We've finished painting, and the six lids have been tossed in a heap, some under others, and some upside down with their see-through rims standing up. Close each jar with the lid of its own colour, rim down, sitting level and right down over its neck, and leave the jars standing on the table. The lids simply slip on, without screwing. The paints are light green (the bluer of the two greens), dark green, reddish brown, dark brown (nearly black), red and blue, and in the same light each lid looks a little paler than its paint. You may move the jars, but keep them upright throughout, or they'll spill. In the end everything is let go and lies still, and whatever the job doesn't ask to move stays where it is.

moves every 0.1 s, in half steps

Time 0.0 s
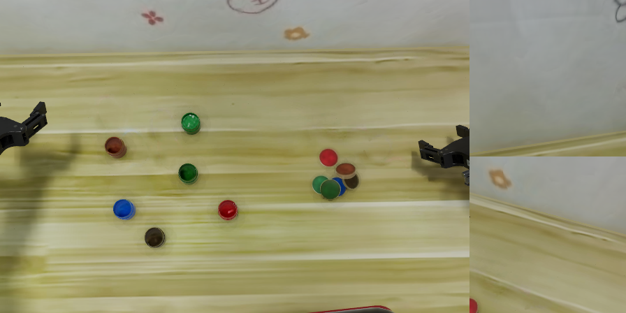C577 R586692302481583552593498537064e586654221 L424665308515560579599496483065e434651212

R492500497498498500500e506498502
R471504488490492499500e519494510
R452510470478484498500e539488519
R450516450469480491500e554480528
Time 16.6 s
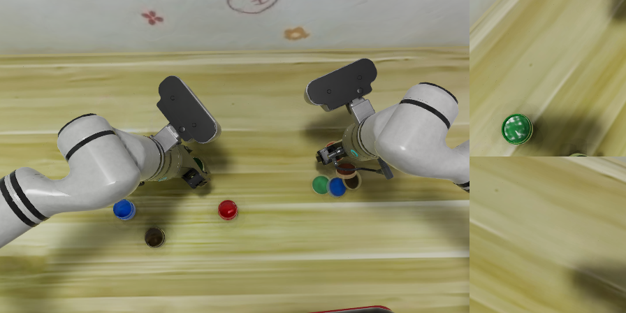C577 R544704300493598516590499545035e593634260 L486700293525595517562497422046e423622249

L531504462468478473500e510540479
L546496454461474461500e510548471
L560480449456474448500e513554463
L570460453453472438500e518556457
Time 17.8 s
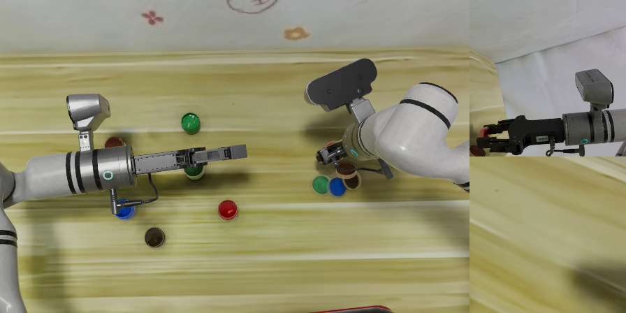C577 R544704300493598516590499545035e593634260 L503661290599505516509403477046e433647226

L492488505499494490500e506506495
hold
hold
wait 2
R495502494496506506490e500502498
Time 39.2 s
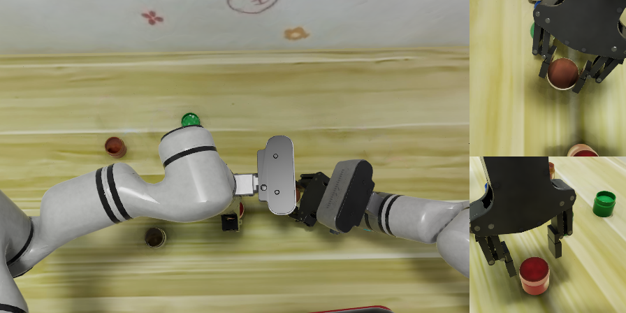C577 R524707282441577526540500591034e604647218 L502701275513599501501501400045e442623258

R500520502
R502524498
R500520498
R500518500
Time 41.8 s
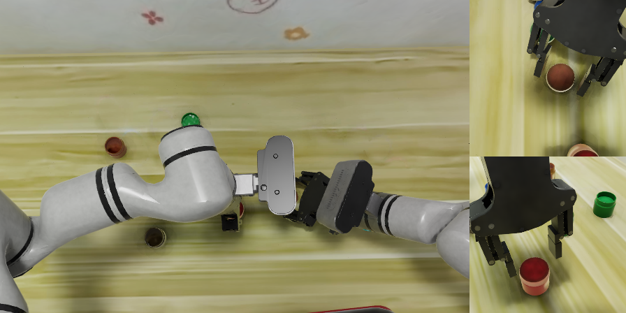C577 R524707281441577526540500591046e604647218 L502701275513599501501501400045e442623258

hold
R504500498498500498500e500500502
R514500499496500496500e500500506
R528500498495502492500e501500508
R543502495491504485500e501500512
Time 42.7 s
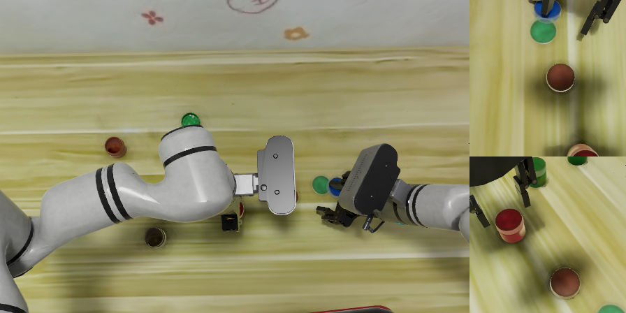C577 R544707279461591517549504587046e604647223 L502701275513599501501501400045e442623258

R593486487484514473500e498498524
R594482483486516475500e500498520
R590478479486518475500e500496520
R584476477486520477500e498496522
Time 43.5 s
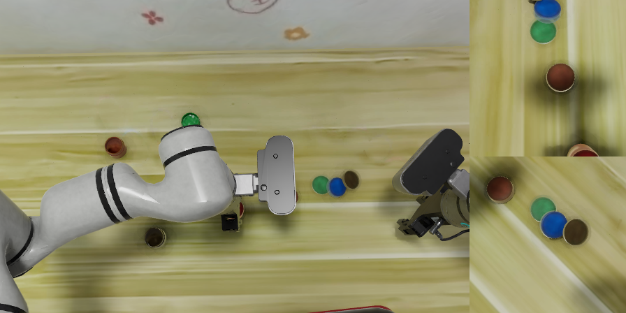C577 R575698272493600506569501573046e603646230 L502701275513599501501501400045e442623258

R508496497e500500502
hold
hold
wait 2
L518506499499500492500e498510494
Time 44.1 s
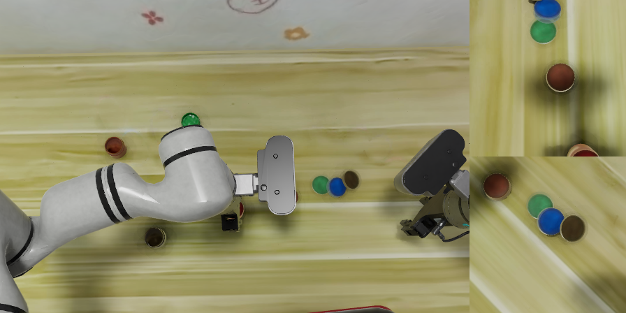C577 R576698272494600506569500572046e603646231 L503701275514599501501501400045e442624257

L562520505498498474500e502536478
L603534512498490456500e505564458
L615536521500484450500e510574445
L596528528502484456500e514566445
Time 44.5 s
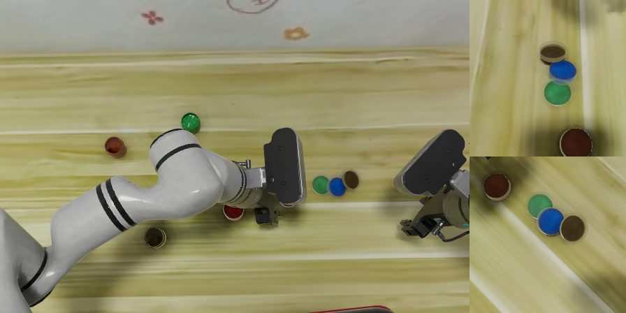C577 R576698272494600506569500572046e603646231 L522707280542591503507500400045e443634250

L561516521502488472500e513542461
L525508508501492488500e505518482
L508502501
hold
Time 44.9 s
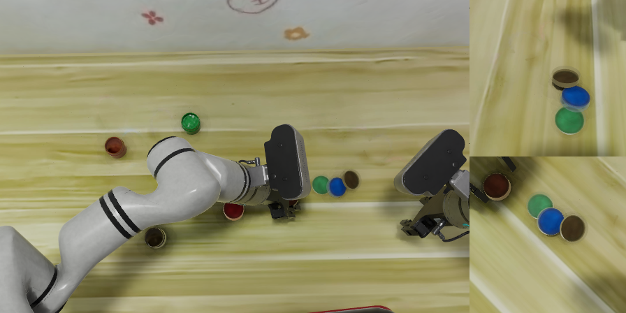C577 R576698272494600506569500572046e603646231 L527708282550587506511500401045e444638246

hold
hold
L500512498
L500522498
L500524498
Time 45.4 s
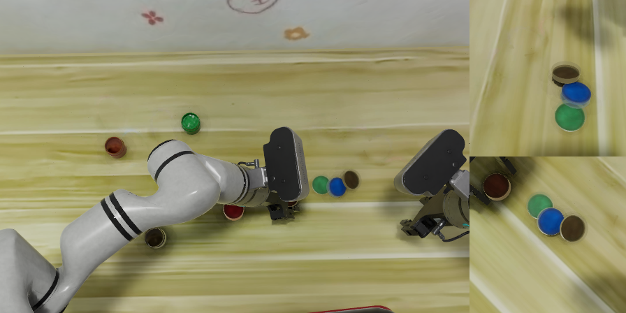C577 R576698272494600506569500572046e603646231 L527711282550587506511501401045e444639245

L502520500e497492508
L502514500e495488512
L500506504
L500502504500500500493
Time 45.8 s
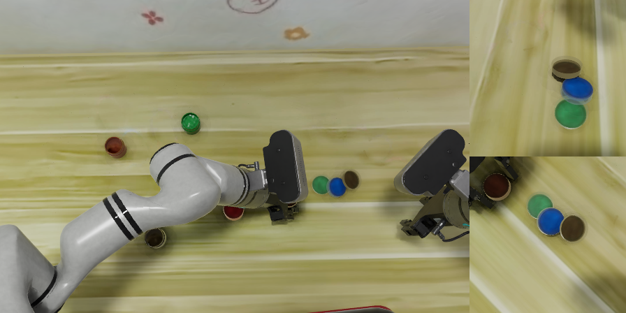C577 R576698272494600506569500572046e603646231 L527714282550587506511500401045e444638246

L500502500500500500493
L502498500500500500486
L502498500500500500486
L502498500500500500487
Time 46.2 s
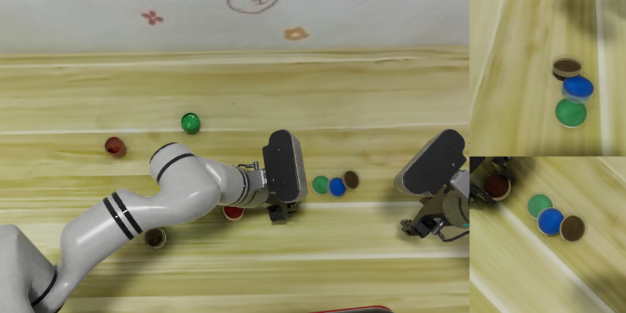C577 R576698272494600506569500572046e603646231 L527714282550587506512500401035e444638246

L502498500500502500488
L502498500500502500493
L500500500500500500493
L500496500500500500493
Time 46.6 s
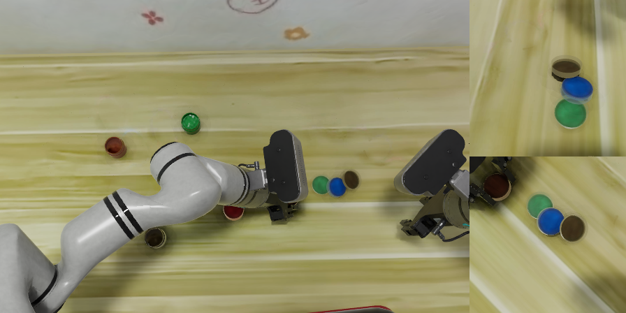C577 R576698272494600506569500572046e603646231 L527714282550587506511500401035e444638246

L502492500
L502472500
L500454502e484474523
L500470504e486478519
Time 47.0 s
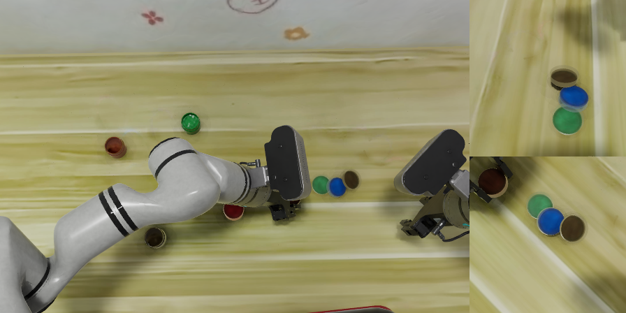C577 R576698272494600506569500572046e603646231 L527708281550587505512499401035e442636248

L498492504
hold
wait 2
L502496502500498498490e496502496
L501490508499494490490e489512485
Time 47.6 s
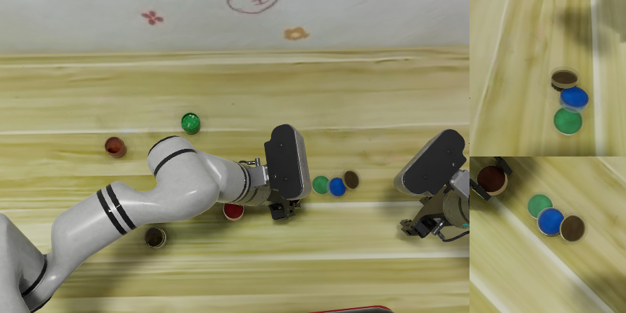C577 R576698272494600506569500572046e603646231 L528707282551586506512500401035e441635248

L499482516495488482490e480522468
L488476527494478473490e476532452
L473472540494472469490e471538437
L450472552497464468490e470540423
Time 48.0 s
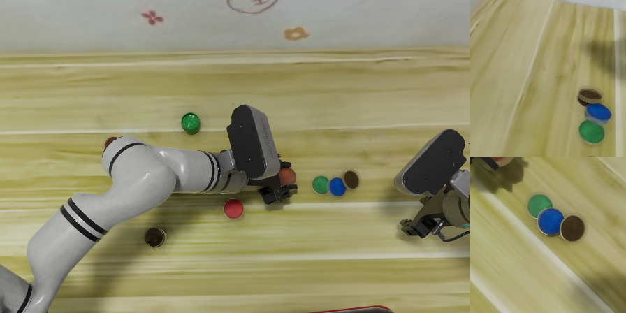C577 R576698272494600506569500572046e603646231 L523701290565575514527495404035e436641238

L423474562501458468490e473540410
L390482565504452470490e478538400
L357492561508448475490e484532394
L330502548509446483490e491524393
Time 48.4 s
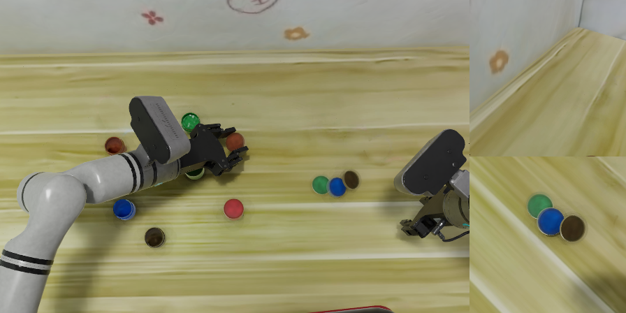C577 R576698272494600506569500572046e603646231 L498697304569560541556493418035e432648218

L313510529509446491490e498518398
L309514507508448497490e506510404
L318518487508452501490e509504412
L343518475506460504490e512500429
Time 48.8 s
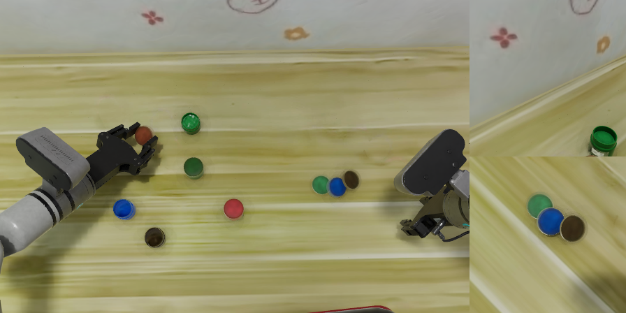C577 R576698272494600506569500572046e603646231 L460699306550555567581498442035e433650201

L382514472504470506490e510498449
L432506478502484504490e506498470
L475502490500494500490e503500488
L496500498
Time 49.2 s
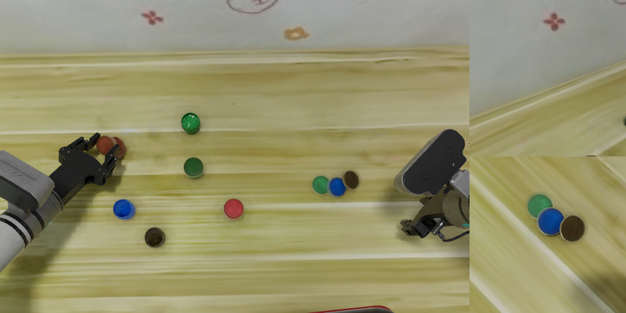C577 R576698272494600506569500572046e603646231 L447700303541555573587500451035e434650195

hold
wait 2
L502512498498500502505
L502522498496500502500
L502520500
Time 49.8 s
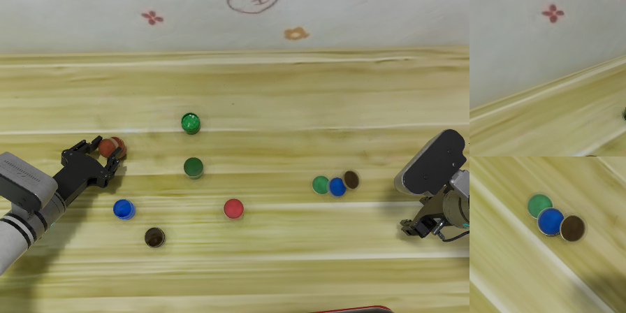C577 R576698272494600506569500572046e603646231 L447703302541557572587500451035e434650195

L502512502
L505506506e488496499
L507502511e484494501
L501500512496500506500
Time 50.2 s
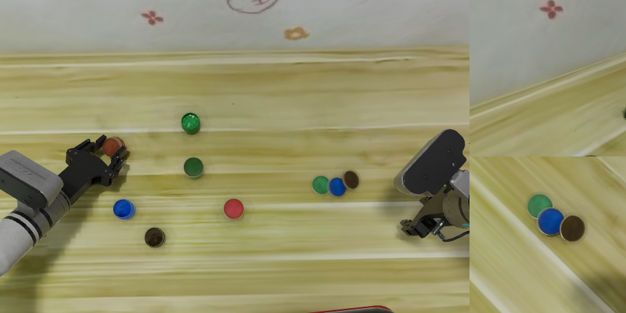C577 R576698272494600506569500572046e603646231 L448705303541558571587499451035e432650196

L503500512489500509500
L505498514481502514500
L503502512472502518500
L503500512472504522500
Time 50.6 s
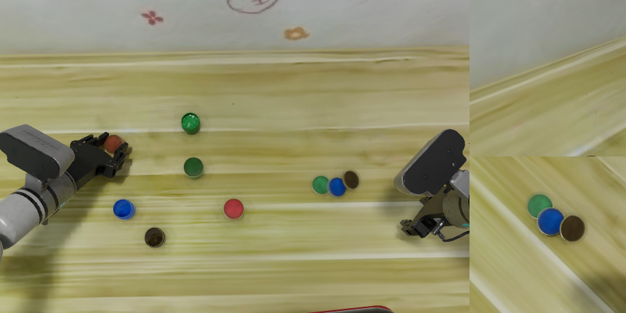C577 R576698272494600506569500572046e603646231 L449706305534572560588498452035e428648203

L505502512472504522500
L505502514474504522500
L505502514474504520500
L503502512485504513500
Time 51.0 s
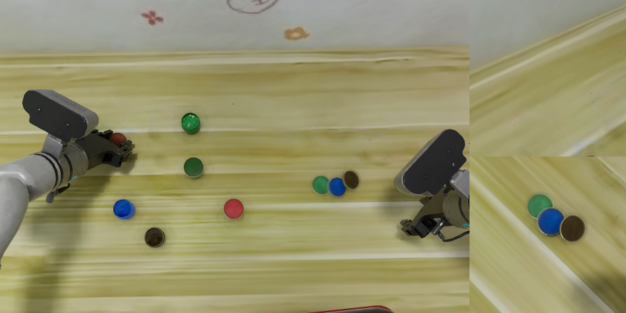C577 R576698272494600506569500572046e603646231 L450707307525586544587500451035e425645218

L501500510498504506500
L498502502500500500514
L500500500500500500512
L500500500500500500508
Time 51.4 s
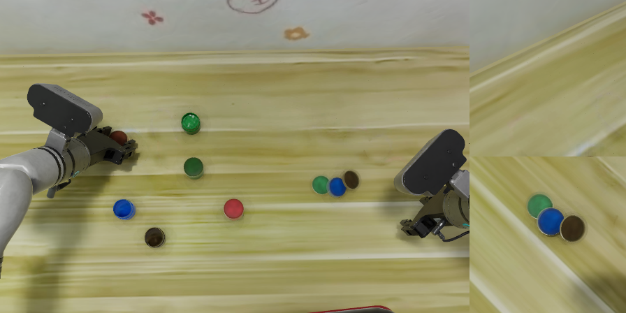C577 R576698272494600506569500572046e603646231 L451708307524587543587500451045e425645220

hold
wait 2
L500470502
L500440502
L500454506
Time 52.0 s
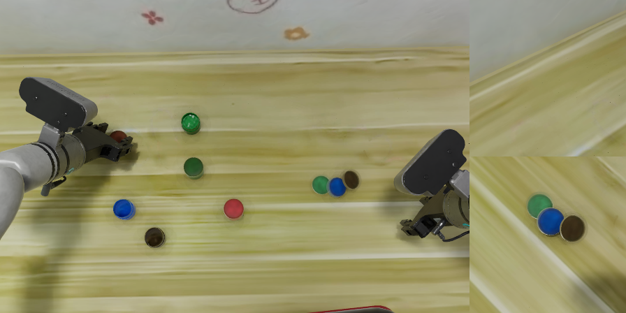C577 R576698272494600506569500572046e603646231 L450701307524587543587500451046e424644221

L500486502
hold
hold
hold
R492502505500492502500e502498506
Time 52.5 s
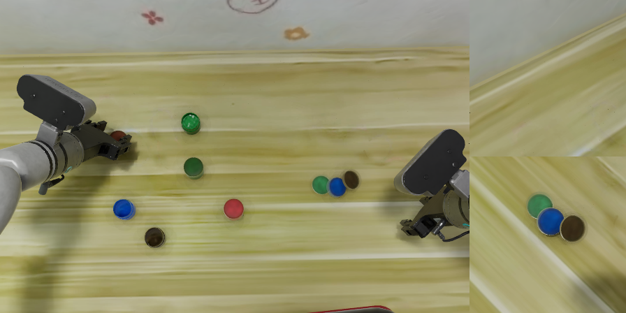C577 R576698272493600506569500573046e603645232 L450700307524587543587500451046e423643222

R470508520500470502500e502492524
R445516538502446504500e502484546
R430522550504432504500e501478560
R430526550504426502500e499470568
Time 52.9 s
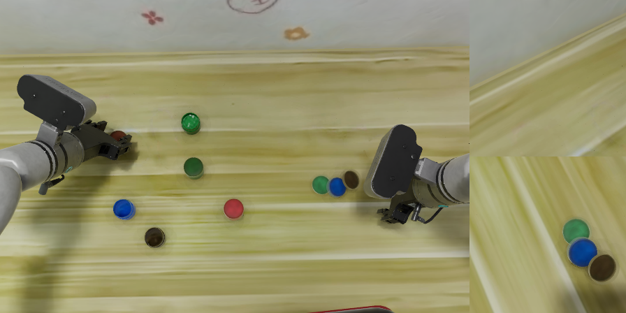C577 R564702279489599503533500594046e603642240 L450700307524587543587500451046e423643222

R436526549506428500500e494466570
R450526548506438498500e493466562
R467520539504452498500e492470550
R484510527504472498500e496480530
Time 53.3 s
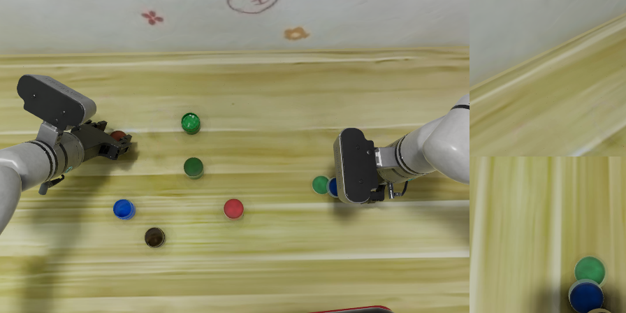C577 R555707288489599502492497600046e602636251 L450700307524587543587500451046e423643222

R495504512502490500500e499492512
hold
hold
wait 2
R500510500
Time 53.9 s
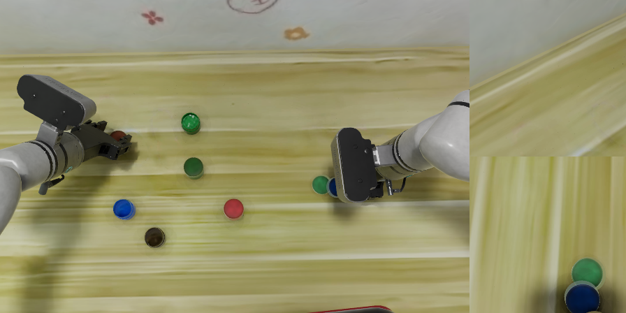C577 R555708289489599502489496599046e602635253 L450700307524587543587500451046e423643222

R500518500
R500516498
R498516498
R498518500
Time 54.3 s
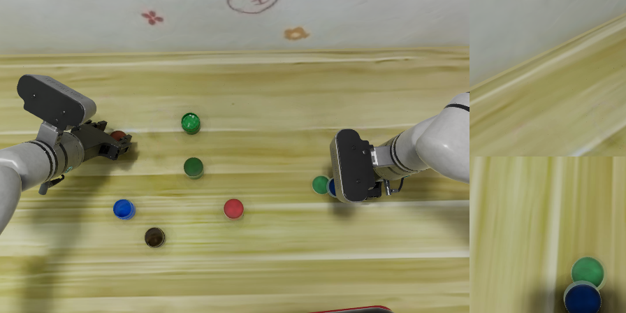C577 R555711289489599502489496599046e602636252 L450700307524587543587500451046e423643222

R498514498
R498508498
R498508498
R498506498500500500493
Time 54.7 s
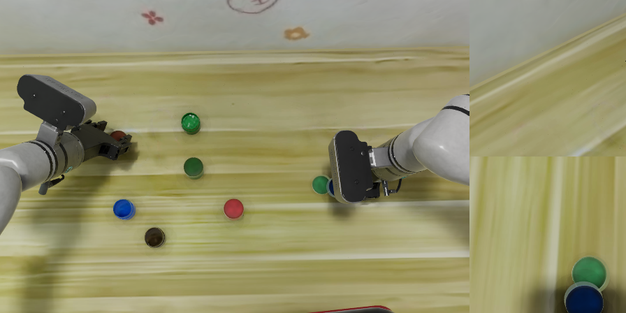C577 R555713289489599502489496599045e602637251 L450700307524587543587500451046e423643222

R498502498500500500493
R500502498500500500486
R500502498500500500486
R498502498500500500486
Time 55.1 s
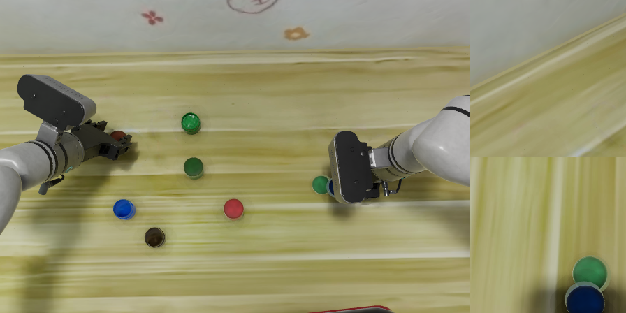C577 R555713289489599502489496599034e602637251 L450700307524587543587500451046e423643222

R498500498500500500488
R500500498500500500493
R500502498500500500493
R500498498500500500493
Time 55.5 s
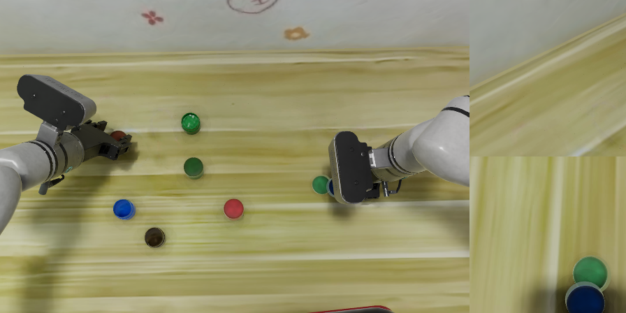C577 R555713289489599503489496599034e602637251 L450700307524587543587500451046e423643222

R498492500
R498482498
R500474500
R500470500
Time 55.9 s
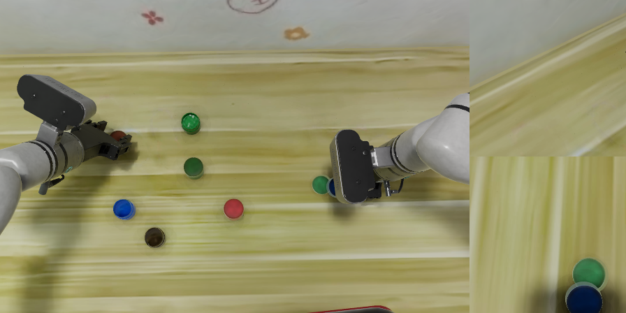C577 R555709289488599502489496599034e602636252 L450700307524587543587500451046e423643222

R500470500
R500480500
R500492502
hold
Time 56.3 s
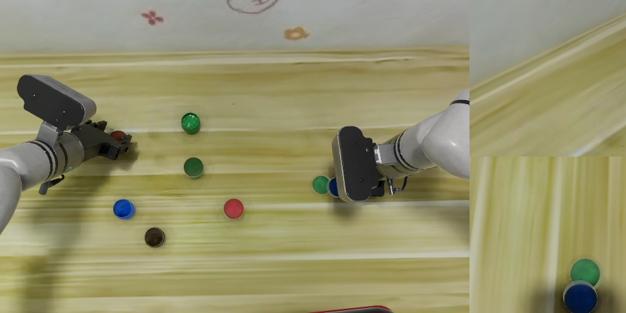C577 R555706289489599503489496599034e602635253 L450700307524587543587500451046e423643222

hold
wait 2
R490498495496504504490e496502502
R465492483487514515490e490508497
R430480466477526530490e485518493
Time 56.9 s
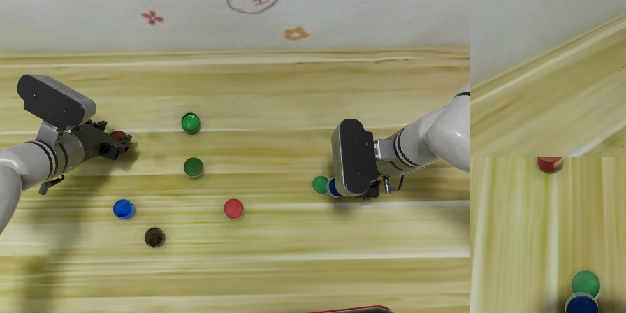C577 R550704287481598498497502600034e601636253 L450700307524587543587500451046e423643222

R399464456466534543490e477524486
R379440452455540555490e471530484
R369412459451542564490e467532481
R374386472450540570490e466532477
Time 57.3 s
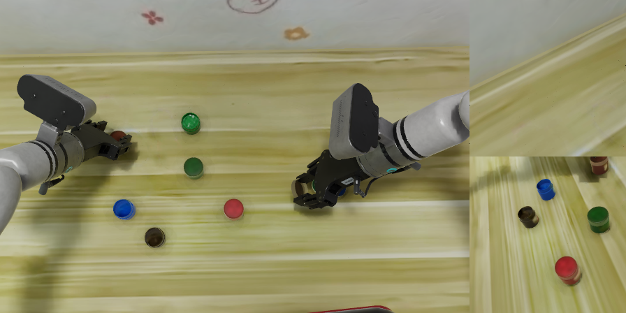C577 R525688280439577481519536591034e595641250 L450700307524587543587500451046e423643222

R393368485450538570490e466530475
R418362499454532569490e468526477
R447372508461526561490e472522480
R471398510470518546490e477516484
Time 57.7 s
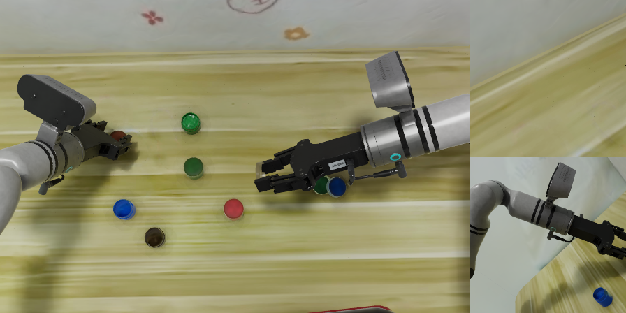C577 R510661281408535481512569571034e590646246 L450700307524587543587500451046e423643222

R485440507484510527490e485510491
R494478502495504512490e492506495
hold
hold
